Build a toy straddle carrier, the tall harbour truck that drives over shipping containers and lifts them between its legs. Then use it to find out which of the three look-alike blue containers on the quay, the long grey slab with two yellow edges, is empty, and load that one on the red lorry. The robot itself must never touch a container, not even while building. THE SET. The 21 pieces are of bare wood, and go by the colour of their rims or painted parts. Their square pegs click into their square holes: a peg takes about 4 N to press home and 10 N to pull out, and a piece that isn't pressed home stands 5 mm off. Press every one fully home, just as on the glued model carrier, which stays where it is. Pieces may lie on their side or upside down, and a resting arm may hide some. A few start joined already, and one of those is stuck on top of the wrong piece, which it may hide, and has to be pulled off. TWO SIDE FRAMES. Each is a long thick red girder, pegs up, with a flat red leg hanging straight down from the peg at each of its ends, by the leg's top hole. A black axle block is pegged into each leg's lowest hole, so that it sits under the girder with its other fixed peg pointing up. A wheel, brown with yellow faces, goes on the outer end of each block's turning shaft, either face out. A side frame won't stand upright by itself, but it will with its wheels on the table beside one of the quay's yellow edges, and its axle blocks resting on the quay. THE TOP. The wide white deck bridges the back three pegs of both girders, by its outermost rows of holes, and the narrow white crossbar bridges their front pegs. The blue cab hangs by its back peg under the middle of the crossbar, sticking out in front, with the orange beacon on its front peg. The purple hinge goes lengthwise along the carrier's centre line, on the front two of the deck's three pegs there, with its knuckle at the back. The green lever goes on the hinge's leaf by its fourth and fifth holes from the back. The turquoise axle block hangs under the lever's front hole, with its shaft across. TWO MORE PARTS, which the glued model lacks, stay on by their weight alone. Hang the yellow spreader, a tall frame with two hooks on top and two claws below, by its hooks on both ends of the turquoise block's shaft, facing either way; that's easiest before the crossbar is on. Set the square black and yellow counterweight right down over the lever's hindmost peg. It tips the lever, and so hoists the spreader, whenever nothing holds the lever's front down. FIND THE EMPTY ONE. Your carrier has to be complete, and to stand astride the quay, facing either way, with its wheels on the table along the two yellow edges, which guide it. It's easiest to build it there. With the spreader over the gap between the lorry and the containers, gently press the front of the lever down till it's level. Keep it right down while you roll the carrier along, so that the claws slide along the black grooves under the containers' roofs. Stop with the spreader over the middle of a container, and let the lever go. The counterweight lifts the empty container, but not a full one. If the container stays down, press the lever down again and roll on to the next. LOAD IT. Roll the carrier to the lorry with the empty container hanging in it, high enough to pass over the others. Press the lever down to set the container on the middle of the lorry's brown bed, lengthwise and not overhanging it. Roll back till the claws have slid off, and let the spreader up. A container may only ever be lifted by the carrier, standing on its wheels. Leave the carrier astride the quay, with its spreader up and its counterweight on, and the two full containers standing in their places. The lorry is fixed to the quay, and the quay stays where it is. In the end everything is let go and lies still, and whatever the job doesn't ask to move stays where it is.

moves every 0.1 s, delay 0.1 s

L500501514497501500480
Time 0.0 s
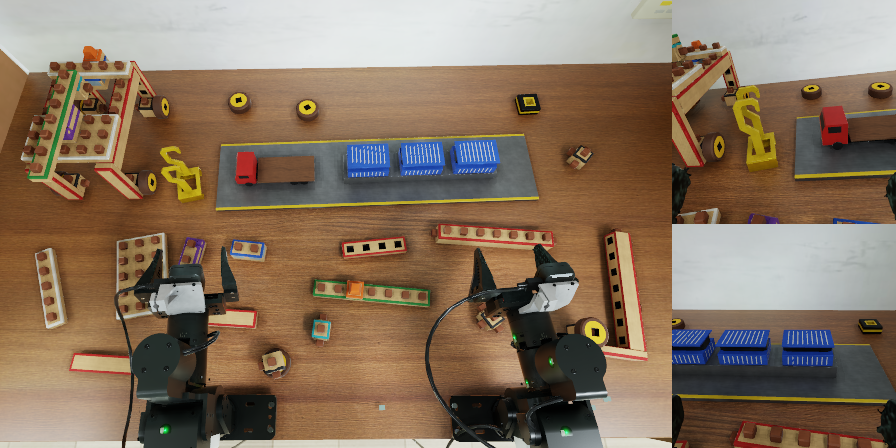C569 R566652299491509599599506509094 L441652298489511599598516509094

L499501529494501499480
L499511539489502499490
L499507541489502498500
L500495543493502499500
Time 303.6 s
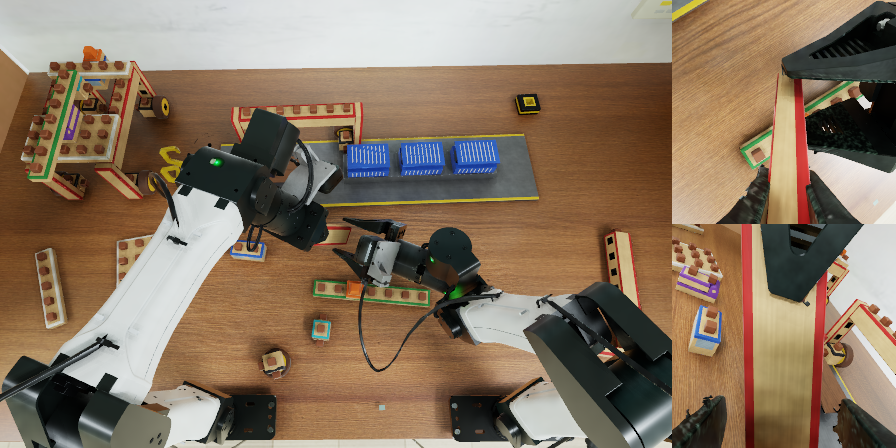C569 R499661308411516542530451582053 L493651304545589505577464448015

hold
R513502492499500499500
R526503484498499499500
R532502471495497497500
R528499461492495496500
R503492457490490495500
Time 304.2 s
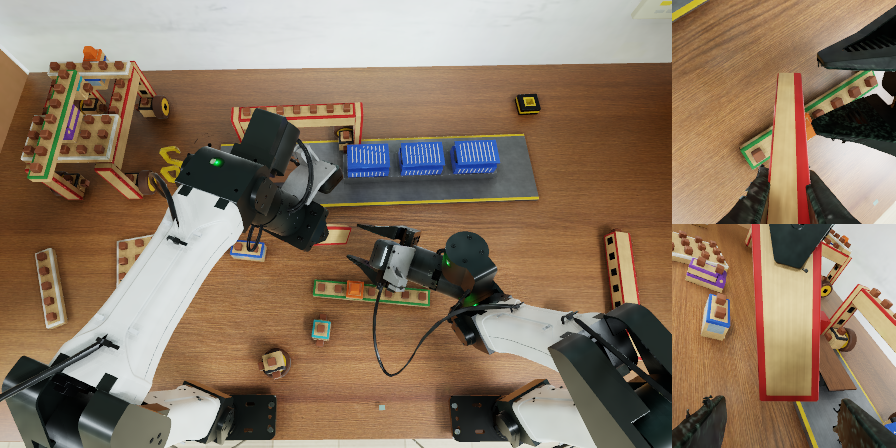C569 R507662304411520541529456585053 L492651304545589505577464448015

R483488458489486494500
R468493457487484490512 L488491502502496500490
R460492458487483489512 L476481505503492500490
R461503455487484485506 L468476505505489500490
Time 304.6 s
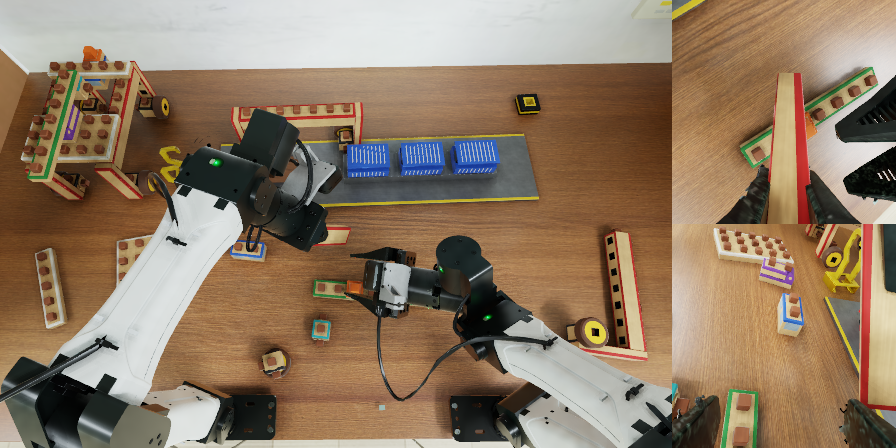C569 R502662289410537522512473596062 L491650303545589505578464449015

R463516454486485482500 L467474508507488500490
R470525455487487480500 L471478507506489501490
R475530458489488480500 L475482506504491501490
R479527463492490482500 L483491503501494501490
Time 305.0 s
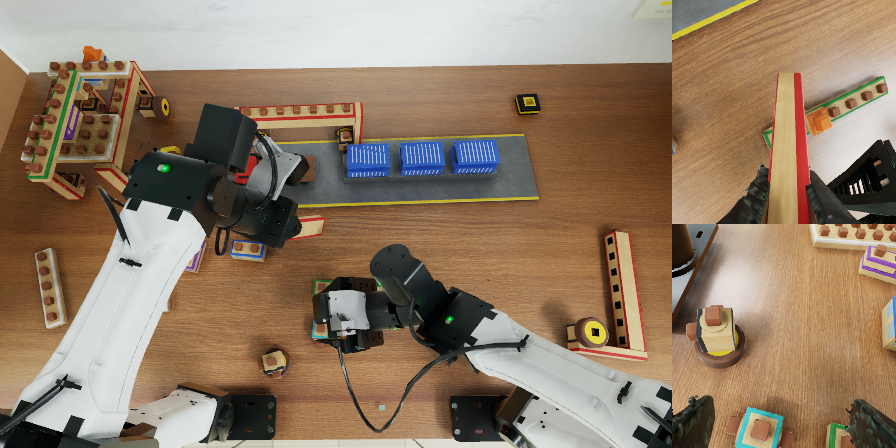C569 R489669270420560492485493599065 L481643304543589514584467457015

R480526467494491484500 L490498501500496501490
R482524474497493487500 L495500501
R483523478498495489500 L496499501
R484521486499498493500 L497499501
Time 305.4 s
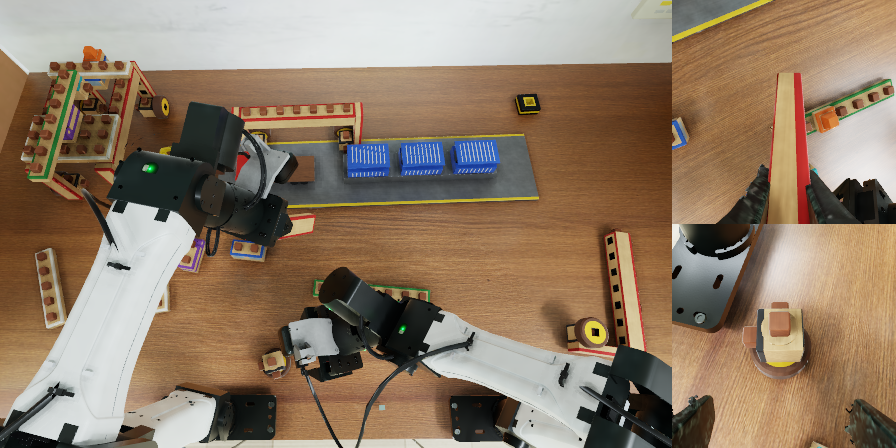C569 R482677259431570480474502597065 L479643304542590515585467459015

R484520491500500496500 L497499501
R489509497501501499500 L497500501
R494499499501501501500 L497499501
R497494501 L497500501
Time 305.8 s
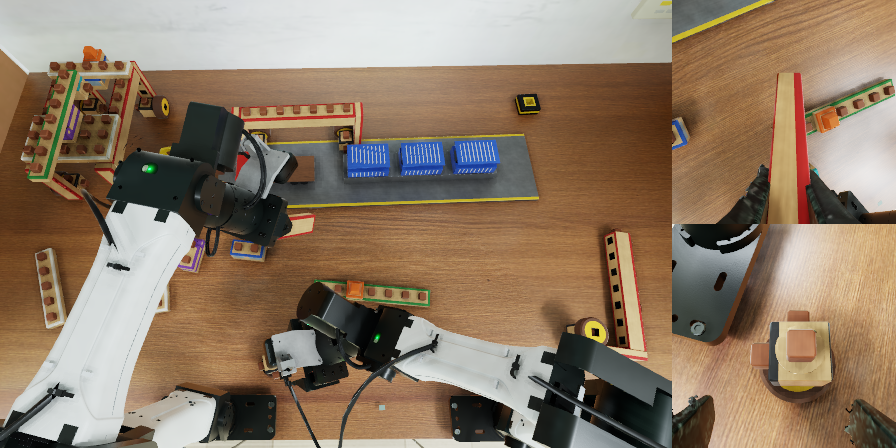C569 R478682257434572480474503596065 L479643304542590515585467459015

R498495500 L498500501
R498495500
R498495500
R498495500
R498495500
R498495500
R499496500
R499496499
R499497499
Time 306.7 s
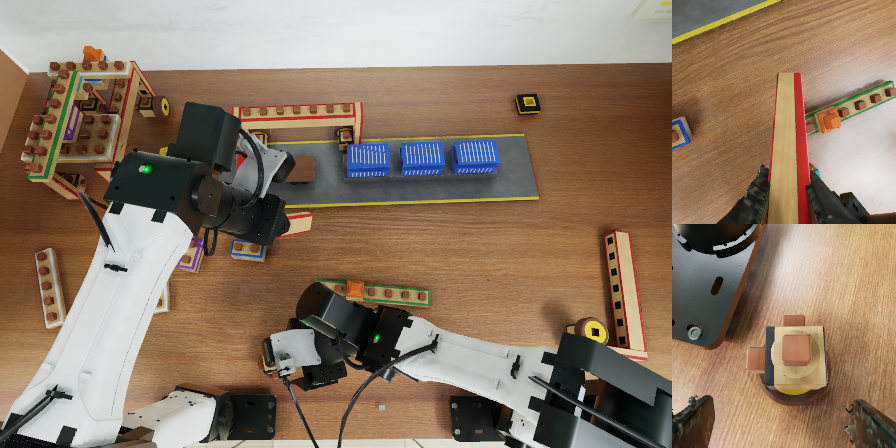C569 R478681258433572480474503597065 L478643304541590516586467460015

R500498500
R500499500
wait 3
R497501502500499501500
R493501503501498503500
R490504501500498502500
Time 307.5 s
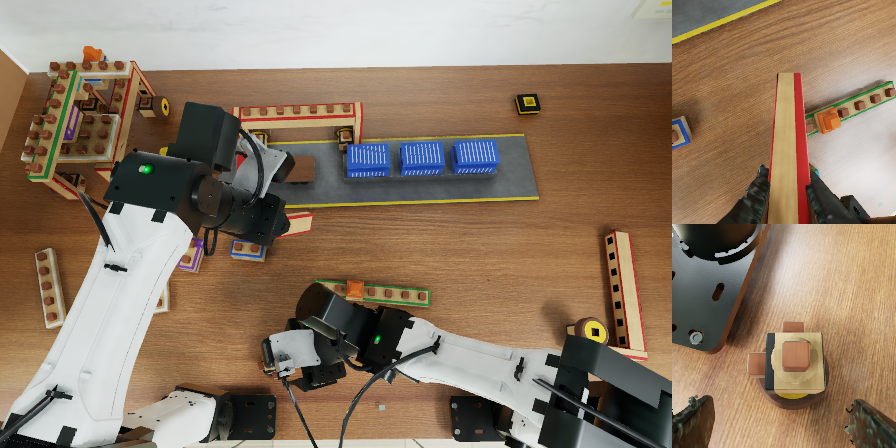C569 R476679258431570481474500597065 L478643304541590516586467460015

R490511497
R491519494498498498500
R492522492498498497500
R492522494498499497500
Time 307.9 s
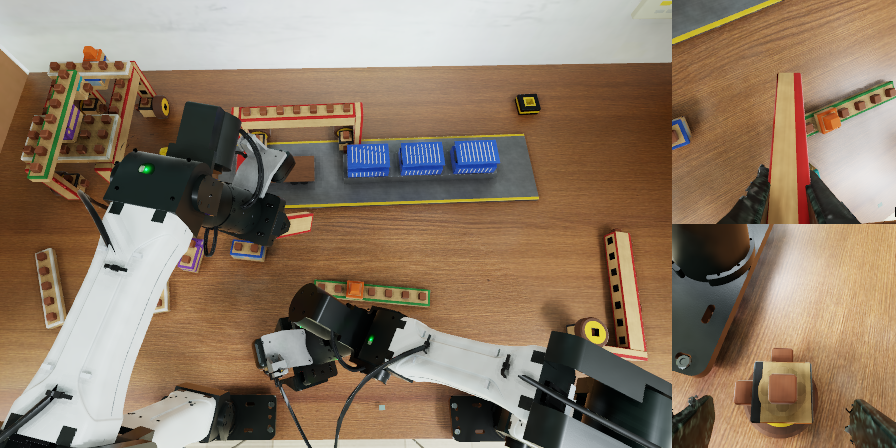C569 R473680258429568481472498596065 L478642304541590516586467460015

R491521495498500497500
R493521496498500496500
R495520496498500496500
R498517497498501497500
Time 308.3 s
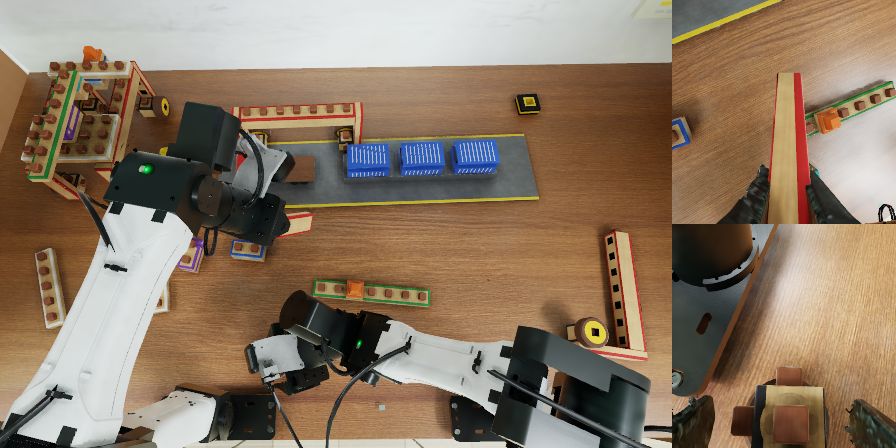C569 R469684256430568480471499596065 L478642304541590516586467460015

R500514498498501497500
R502513499498501496500
R503513499498500496500
R503513499499500496500
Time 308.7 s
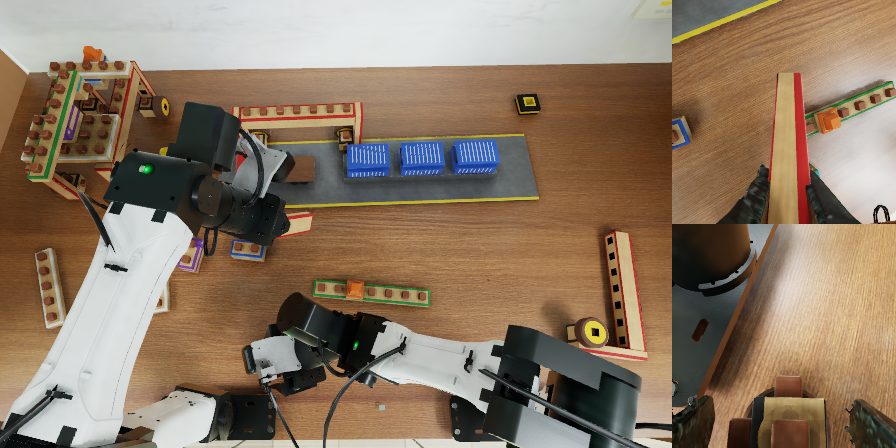C569 R468684256429567480472498596065 L478643304541590516586467460015

R503513499498500496500
R503511499499500497500
R502507499
R502503499
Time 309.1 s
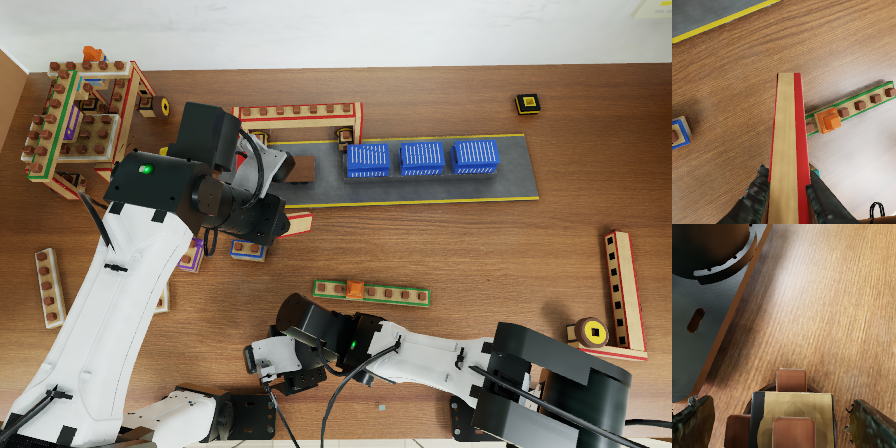C569 R469687256431569479472500596065 L478643304541590516586467460015

R501502499
hold
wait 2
R501501500500500499460
R501501500500500499460
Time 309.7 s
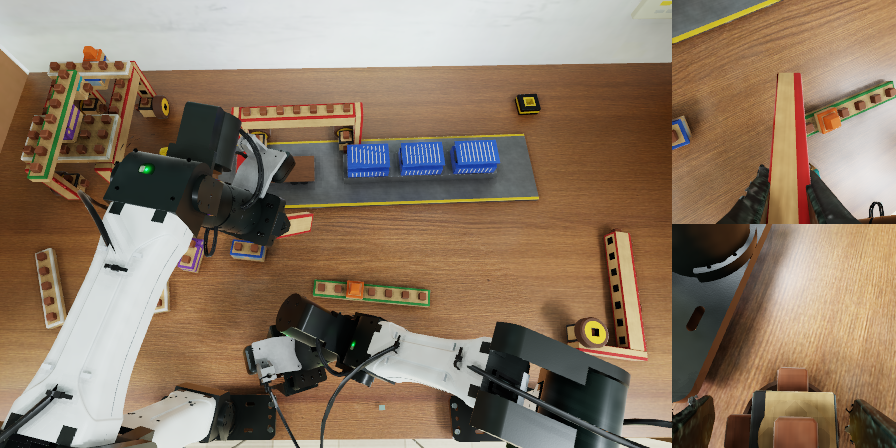C569 R469687256431569479472500596054 L478643304541590516586467460015

R501501500500500499460
R501501500500500500460
R501501500500500500460
R501501500500500500460
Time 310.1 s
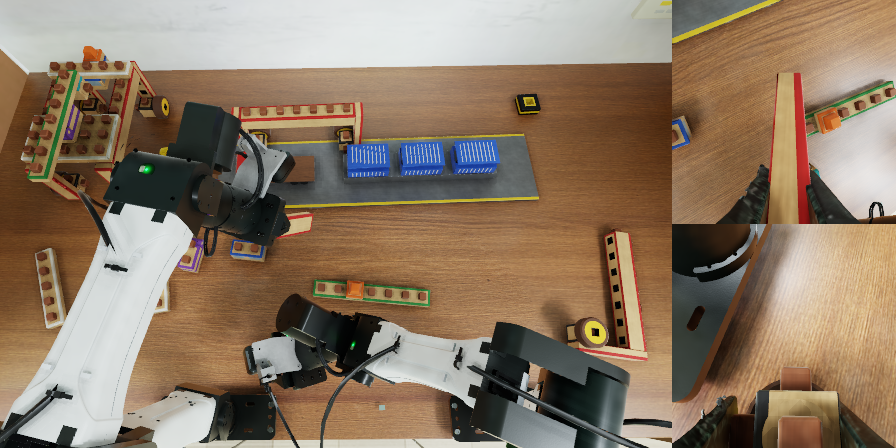C569 R469687256431569479472500596042 L478643304541590516586467460015

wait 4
R501483501500502501490 L501498500497495497490
R500464503501503502490 L502496501495489494490
R506460510500512503490 L504494502493484491490
R506458520501519506490 L507492502491482489490
R510463526499526507490 L508491501490481488490
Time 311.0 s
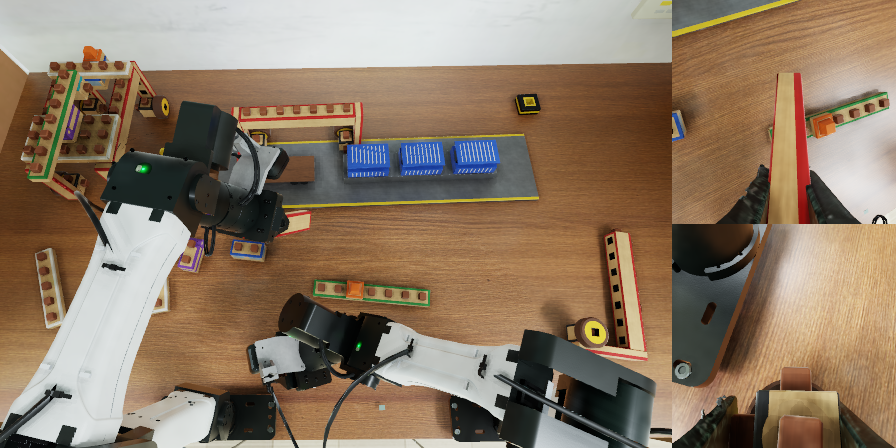C569 R471682256431571483477501597042 L478642305543589517588463471015

R515473528497530506490 L509490502490481487490
R516477531496533507490 L509489503490480486490
R516477533495535509490 L509488503489479486490
R516477533494535511490 L509487502488479485490
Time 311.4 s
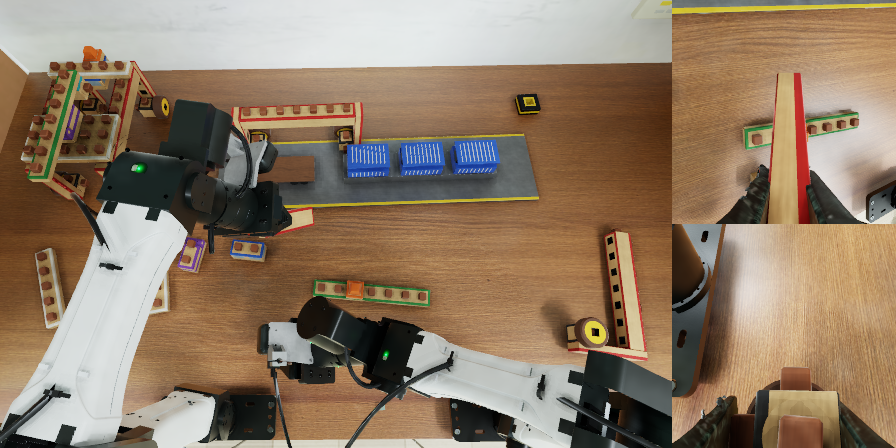C569 R475674262425566501503502600042 L479641306548586517588452493015

R517478534493536512490 L510486502487478485490
R519480535492536514490 L510485502486478484490
R519480535492536516490 L510485502486478484490
R520482535491535517490 L510488502484477483490
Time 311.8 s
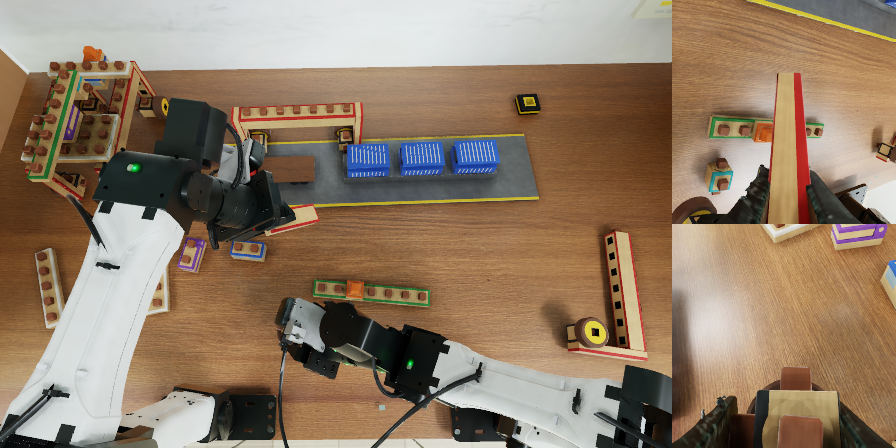C569 R478670270421558522533510594042 L481639307554582518580443519015

R521483535490535519490 L510493500482477483490
R523489536489536520490 L510495498480477483490
R524494536488536521490 L509497498479477482490
R525496535488535523490 L509497499480477482490
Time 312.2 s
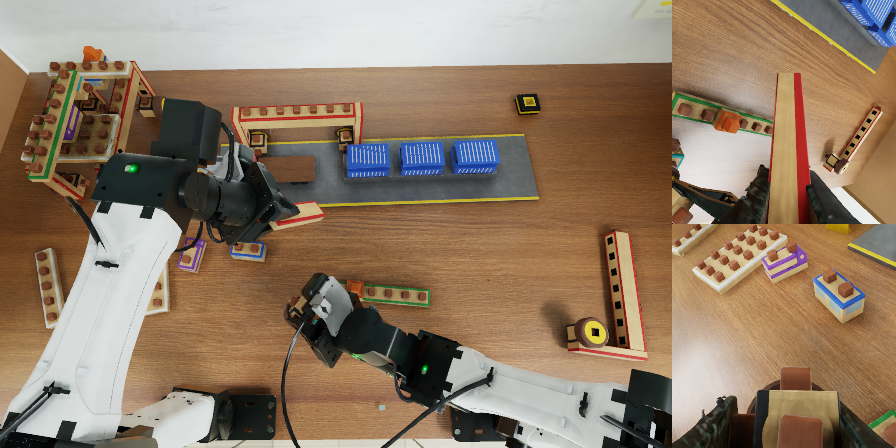C569 R483666278422546543558526577042 L483638308561577518564438546015

R525498535488534524490 L508498498480477482490
R525501533488532523490 L508500496479479482490
R524501532489530522490 L508501496479480482490
R523499530490526521490 L508504497479481483490
